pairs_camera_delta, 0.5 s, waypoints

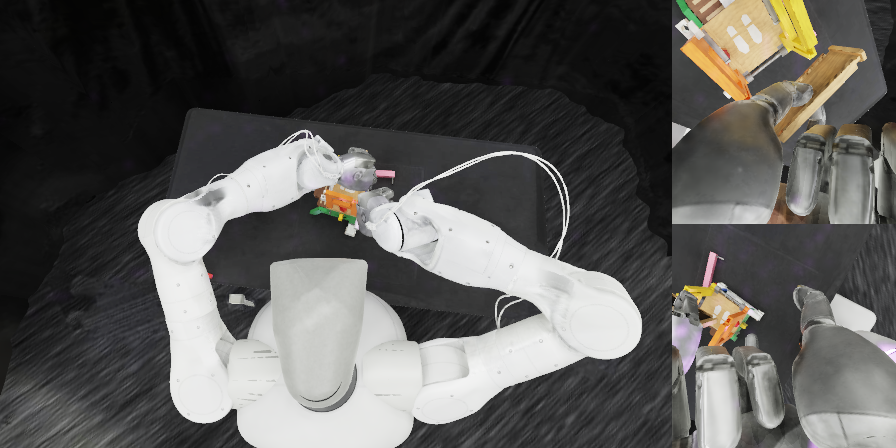R 125 -12 947, 49 -12 87, 83 36 -42, 64, tips -54 -60 201, -52 -136 202, -24 -78 98, -3 -82 92, 18 -87 80. L 70 -135 1093, 21 -28 94, 98 4 -21, 1, tips -38 88 189, -40 96 190, -25 75 101, -5 78 96, 15 80 86. Camera 1288, -1 -30 -96

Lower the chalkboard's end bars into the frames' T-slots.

R: position x=+0 y=+0 z=+0 rotation rx=-0.1 ry=+0.0 rz=+0.0 grip=+3 thumb thumb_x=+0 thumb_y=-1 thumb_z=+0 index index_x=+0 index_y=+0 index_z=+0 ring ring_x=+0 ring_y=+0 ring_z=+0 | L: position x=+0 y=+5 z=+11 rotation rx=+2.3 ry=+0.0 rz=+3.5 grip=-1 thumb thumb_x=+0 thumb_y=-1 thumb_z=+0 little little_x=+0 little_y=+0 little_z=+0
